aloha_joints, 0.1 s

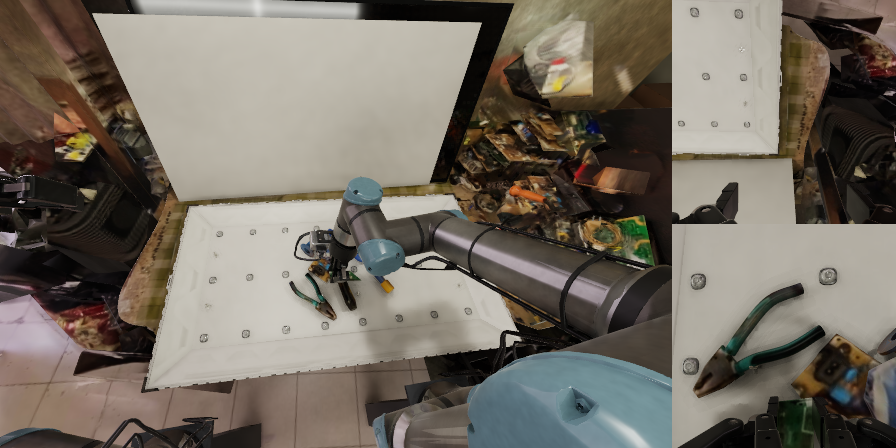R joints 96 -85 128 -126 -80 97, 371 -87 50, -13 16 -98, 99 -1 -13, 31. L joints 72 -126 112 -103 -81 -15, 375 368 411, 47 1 -88, 1 100 2, 88. Camera 69 2 751, 55 -14 -82, -15 -99 7
[1.255, -2.204, 1.960, -1.794, -1.411, -0.260, 1.00, 1.675, -1.491, 2.234, -2.196, -1.400, 1.690, 0.36]

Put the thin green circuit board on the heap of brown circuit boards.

[1.255, -2.204, 1.960, -1.794, -1.411, -0.260, 1.00, 1.676, -1.535, 2.202, -2.127, -1.400, 1.691, 0.00]
